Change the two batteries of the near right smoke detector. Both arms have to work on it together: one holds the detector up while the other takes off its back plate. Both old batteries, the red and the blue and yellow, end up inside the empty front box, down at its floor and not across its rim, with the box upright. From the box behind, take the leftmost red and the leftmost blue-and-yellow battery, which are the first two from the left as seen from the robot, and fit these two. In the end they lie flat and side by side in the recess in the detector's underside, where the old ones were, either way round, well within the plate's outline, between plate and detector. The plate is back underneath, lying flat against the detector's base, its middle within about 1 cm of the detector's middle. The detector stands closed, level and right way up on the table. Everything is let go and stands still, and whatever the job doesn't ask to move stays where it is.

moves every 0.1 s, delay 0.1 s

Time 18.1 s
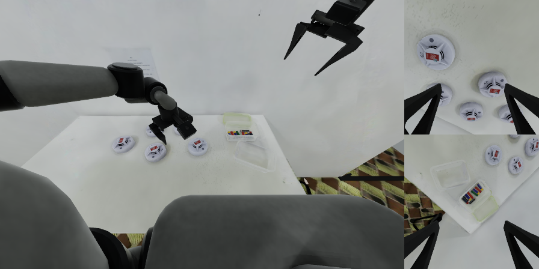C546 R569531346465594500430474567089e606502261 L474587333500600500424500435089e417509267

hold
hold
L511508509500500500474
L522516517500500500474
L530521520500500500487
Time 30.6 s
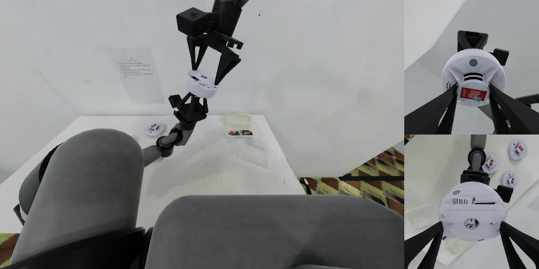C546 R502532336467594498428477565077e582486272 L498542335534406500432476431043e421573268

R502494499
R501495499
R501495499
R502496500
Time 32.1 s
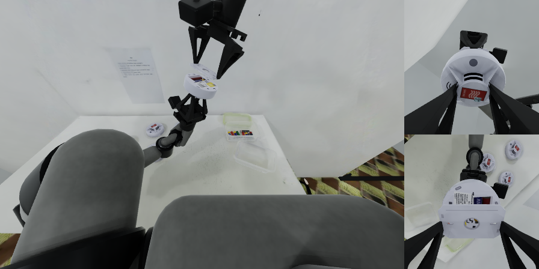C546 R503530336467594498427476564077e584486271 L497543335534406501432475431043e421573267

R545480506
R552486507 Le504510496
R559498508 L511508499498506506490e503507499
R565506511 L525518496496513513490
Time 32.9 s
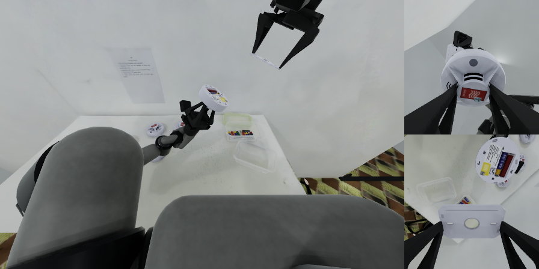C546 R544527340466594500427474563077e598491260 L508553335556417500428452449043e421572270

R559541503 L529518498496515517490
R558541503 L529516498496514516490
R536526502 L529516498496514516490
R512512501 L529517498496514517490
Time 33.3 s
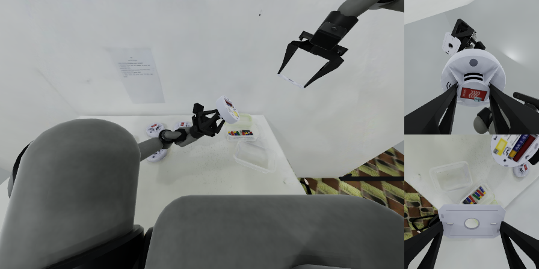C546 R567541342467594498427476564077e604497258 L519563334573432493434432468043e425569277

R498503500 L529517498497515517490
R496500501 L529516498497515516490
R496500501 L529516498496515516490
R497500501 L529517497496515516490
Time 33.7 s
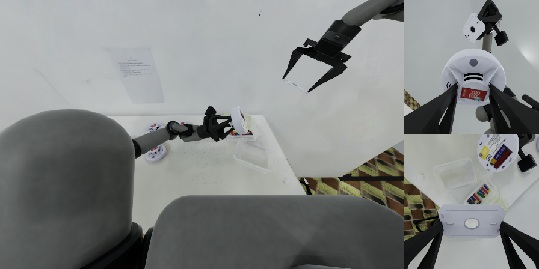C546 R570543342467594498428476566077e605498258 L530572333585450482448416487043e431567286

R498500500 L529517498496515516490
L530516498496515516490
L529516497496515516490
L528516497496515516490
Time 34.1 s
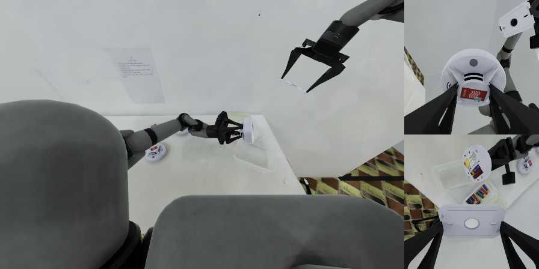C546 R569543342467594498428476565077e605498258 L540582332589469467468405503043e443564296

L520518498498510510490
L514518499500505504490
L507519499
Re495495500 L502523501
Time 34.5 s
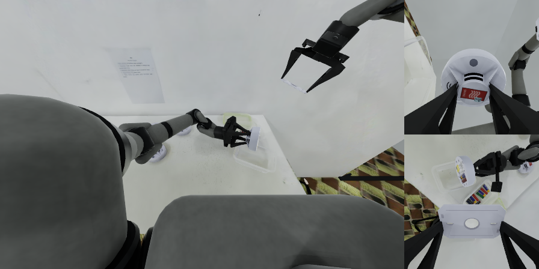C546 R569543342467594498428476565077e605498258 L547591331588481457483402508043e454563302

Re495495500 L502512500
R500497501 L502500501e503497501
R500497501 L503494502e501495502
L502493502
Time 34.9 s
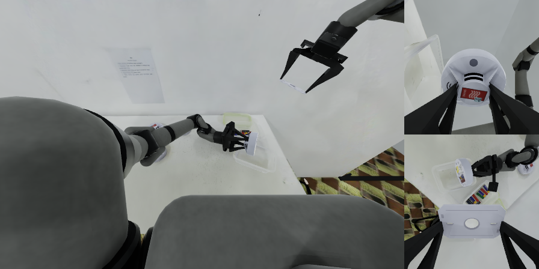C546 R569543342467595498427476564077e604497258 L547597331588480457483402509043e457566301

L502495502
L502496502
L502497501
L501497501
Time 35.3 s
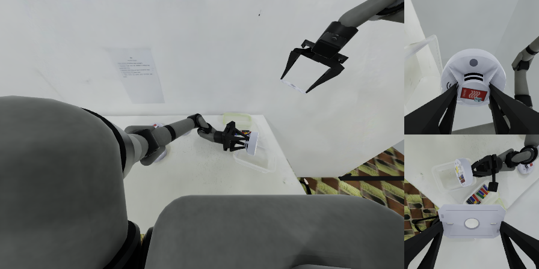C546 R569543342467594498428476565077e604497258 L547597331588480457482402509043e457565302

L500497501
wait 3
L499504501503500505490
L498509501506500511490
L497511502507500513490
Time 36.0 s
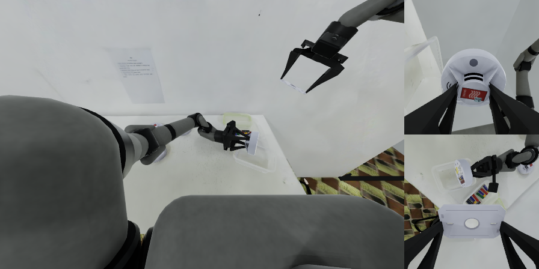C546 R569543342467594498428476565077e604497258 L548598332589487457489401505043e456564302

L496510500506500513490
L497508499505500512490
L499505499505500511490
L499505499505500510490
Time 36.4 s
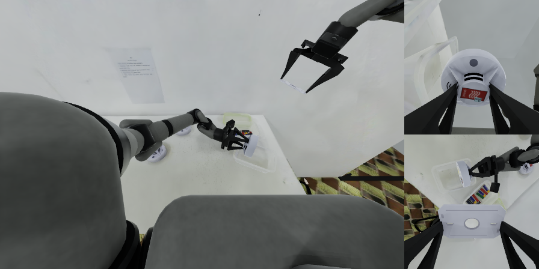C546 R569543342467594498428476565077e604497258 L547601332590504457504400498043e455560303

L499505499505500510490
L499505499506500513490e498479503
L499505499508500517490e499474504
L500499500509501518490
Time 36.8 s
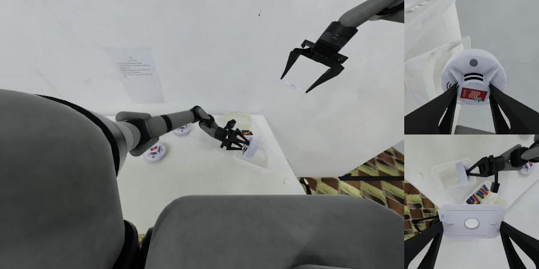C546 R569543342467594498428476565077e604497258 L547604331588523458521403491043e454554304

L501495500509501517490
L500497499507501515490
L500499498506500512490
L500501499504500507490
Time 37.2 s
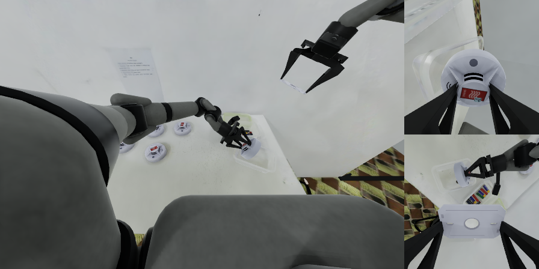C546 R569543342467594498428476565077e604497258 L547604332580546462542411480043e455545305

L499500497
L498501499
L498502499
L498501498
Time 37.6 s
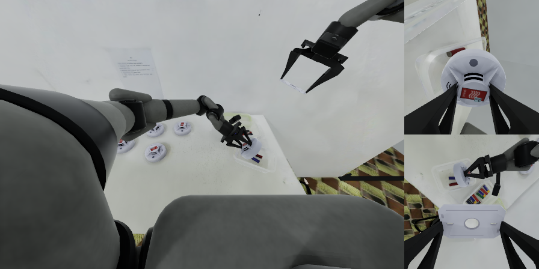C546 R569543342467594498428476565077e604497258 L548604332578550463545414478043e455542305

L498501498
L498501499
hold
L500490499497500496490
L500479499495500491490
L499473500494500489490
L498473501495500489490
L495475498496499487490
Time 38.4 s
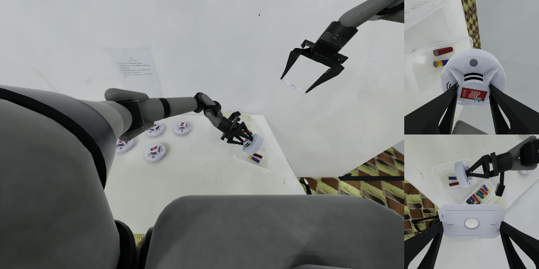C546 R569543342467594498428476565077e604497258 L547596332583540460536408482043e453542304

L492474499497497484490
L482475502501493480490
L477476505505489477490
L472478504505488477490
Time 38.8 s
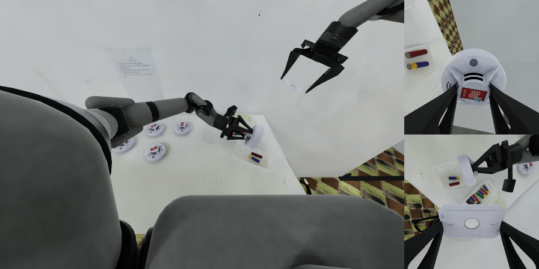C546 R569543342467594498428476565077e603497258 L544584331592517464512402484043e443545300

Re495495500 L470480504505488477490
Re494494500 L471478503505488477490
R499496501 L471478503505489477490
R496508480501497498490 L471478503505489477490
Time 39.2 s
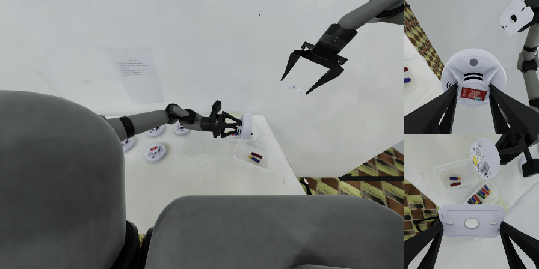C546 R569544342467594497428477565077e603496257 L534575332597487480482405475043e428549289

R496524459501495495490 L471478503506489476490
R499534448501495493490 L471478502506489476490
R501530451502496493490 L471479502505489477490
R499529452502496493490 L472477502505489477490
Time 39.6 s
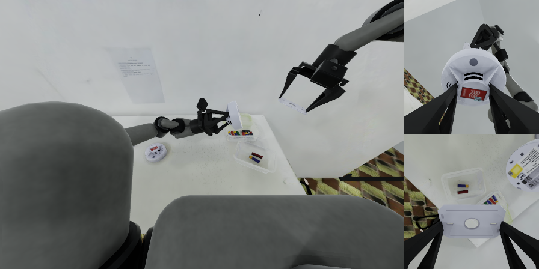C546 R566553326473596497421480558077e604496246 L523565334589456491456418463043e421553280

R497531454501496494490 L472476502505489476490
R496538459501496494490 L472476502505489476490
R494543464501496493490 L472477502505489476490
R490548472501496493490 L471477502506489476490
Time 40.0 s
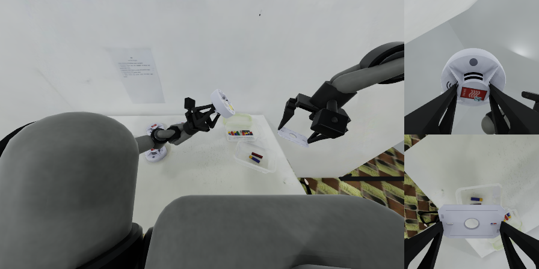C546 R564568309483599498415487551077e606498233 L512555334570429499439440449043e418558274

R489550479501496493490 L472476502506489476490
R488554486500495493490 L472476501506489476490
R485557490500494494490e504503535 L472476501506489475490
R484560491499495494490e504506546 L484485500503494485490e507527491
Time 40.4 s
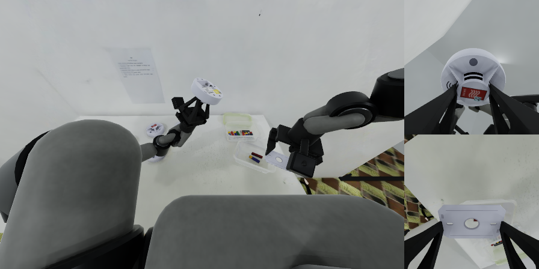C546 R559587303493600501411493545077e606499236 L500546335543410501433467434043e419564271

R484561488498495494490 L495495500500499495490e505522491
R490552490498496495490 L501502499
R494544489497497498490 L501502499
R500537494
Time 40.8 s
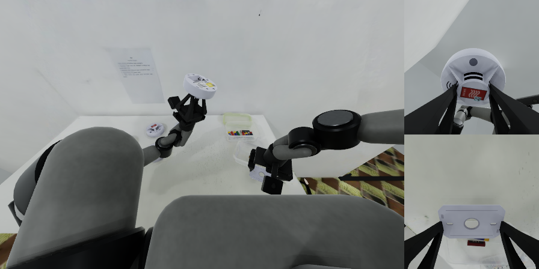C546 R552608301499600502408499539077e606502254 L497543336535406501432474431043e420571268

R505536494 L501498499e504512495
R506528495e504517517 L501498499e505514494
R506521495e505515510
R506514496
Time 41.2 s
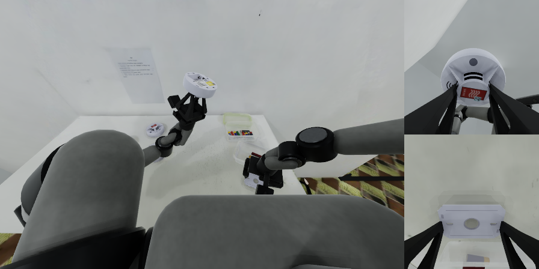C546 R551619301498600501408498538077e607508263 L497543336534406501432475431043e421574267

R507512495498501498490
R507508498499501498514 Le503509496
R507505498499501497513 Le503508496
R507503497499500498510
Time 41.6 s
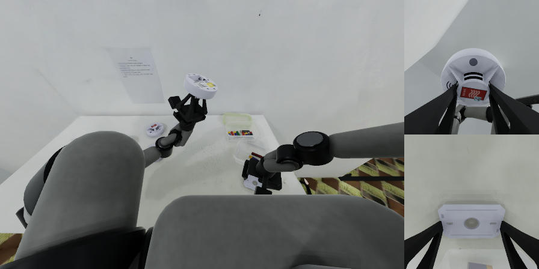C546 R551622300498600501408498539083e607510264 L497543336535406501432474431043e421575267

R506503497
R506503497
R507503497
R505502497
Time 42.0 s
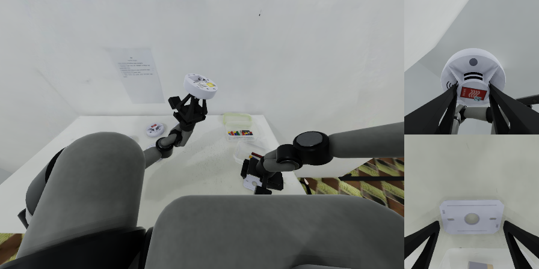C546 R552622301499600501408499540088e607510264 L497543335535406501432474431043e421576266

R503501497
R501500498
hold
hold
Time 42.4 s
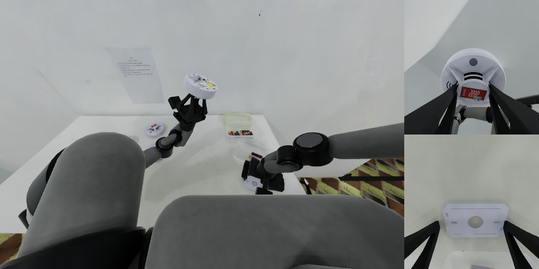C546 R553623300500600500408500540088e607510264 L497543335535406501432474431043e422576266

R501487499
R501474499
R501455502502498502460
R497442502502494505460
R497443518503493506460
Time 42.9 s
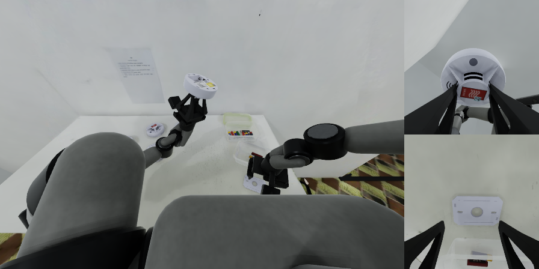C546 R553612298498600499407498536064e608506257 L497543335535406501432474431043e422576266

R497450530504493507463
R496472544503492506479
R494491554502493506493
R488500558501492507500e496516552
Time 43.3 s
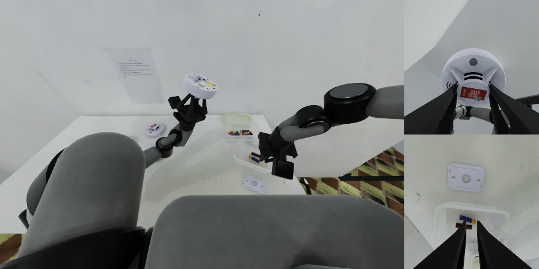C546 R553596313490599503404490525014e607502254 L497543335535406501432474431043e422576266

R485503552499492508500e495522550
R487504553499492507500
R489504554500492506500
R486501556501492507500
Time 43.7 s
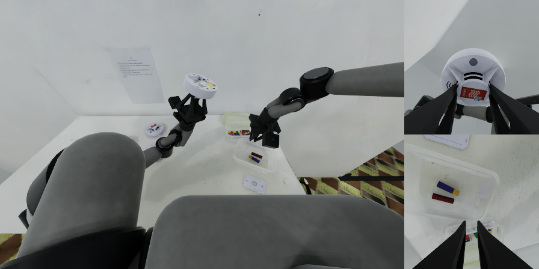C546 R550596336482598502403482514015e603510274 L497543335535406501432474431043e422576266

R486501555501492508500
R485507552500492507500e478539544
R483513548500492507500e473544543
R482527526499495504500
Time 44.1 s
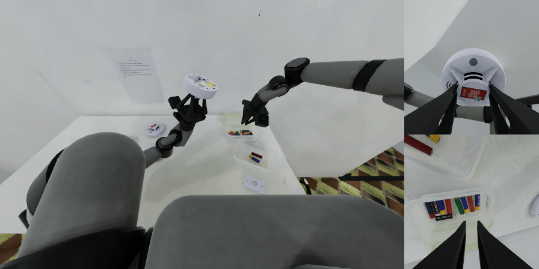C546 R546596361473596503404472502015e596521290 L497543335535406501432474431043e422576266

R482537506498498502500
R483532499
R486524502
R490518503
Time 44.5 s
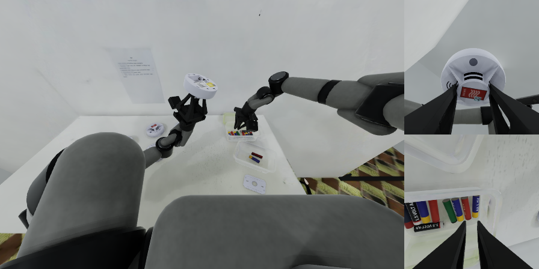C546 R541610364472596499404472499015e590533298 L497543336535406501432474431043e422576266

R491514504
R492510503
R494507503
R497501504
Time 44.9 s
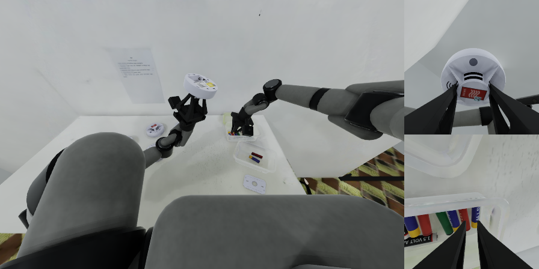C546 R539616364472596499404472499015e589537299 L497543336535406501432474431043e422576266

R498498505
R498497505
R498497504
R498497503
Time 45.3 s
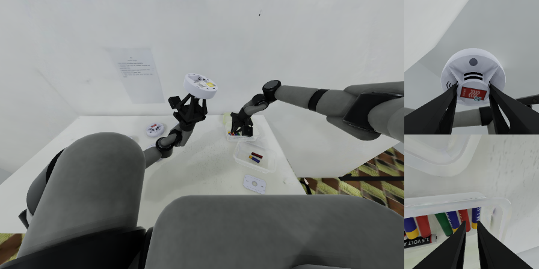C546 R539616364471596499404471499015e589538299 L497543336535406501432474431043e422576266

R498497503
R499498502
R499498501
hold
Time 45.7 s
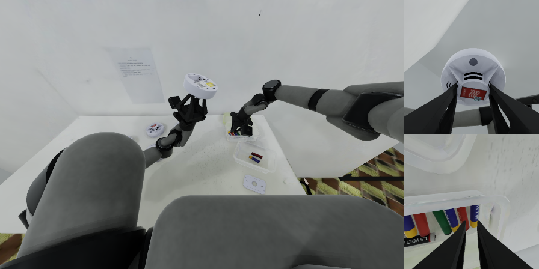C546 R539616365471596500404471500015e589538299 L497543336535406501432474431043e422576266

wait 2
R496500499
R492502499
R494504498
R495505497
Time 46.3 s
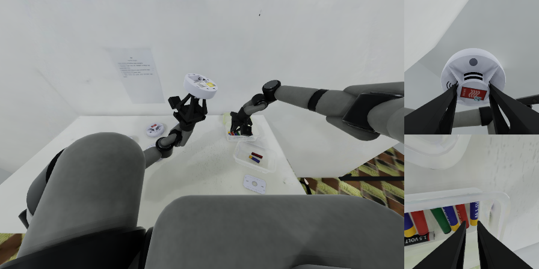C546 R538616366470596501404470501015e589538299 L497543335535406501432474431043e422576266

R497504498
R499502499
hold
hold
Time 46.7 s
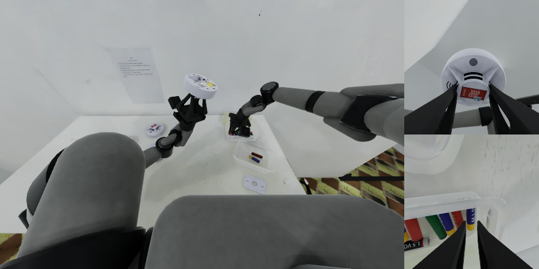C546 R537617365470595501405470500015e588539300 L497543335535406501432474431043e422576266

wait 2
R500501499
R500503499
R498506499
R497507499
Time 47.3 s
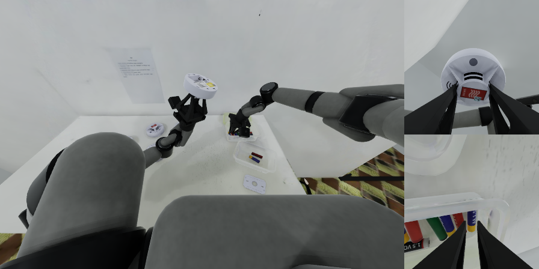C546 R537619365471596500404471500015e588539300 L497543335535406501432474431043e422576266

R497507500
R498506502
R499503502
R500500502
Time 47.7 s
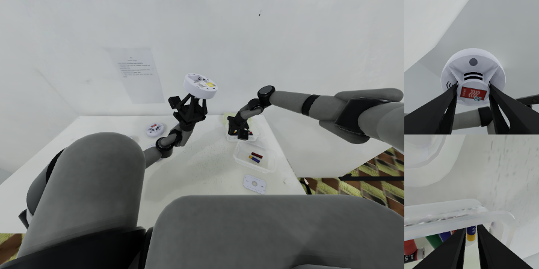C546 R536622364471596500404471499015e587541300 L497543335535406501432474431043e422576266

R500498503500501500492
R500498502500501500492
R500498501500501500495
R501498501500500500495
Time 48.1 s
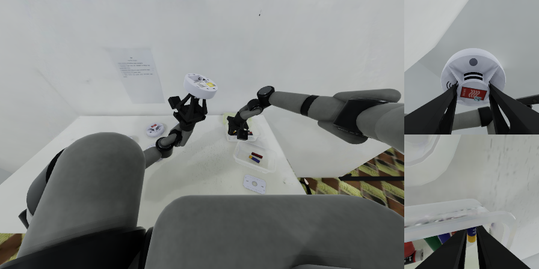C546 R535622364470596500404470499012e587542300 L497543335535406501432474431043e422576266

R501498501500500500495
R501499501
hold
hold
hold
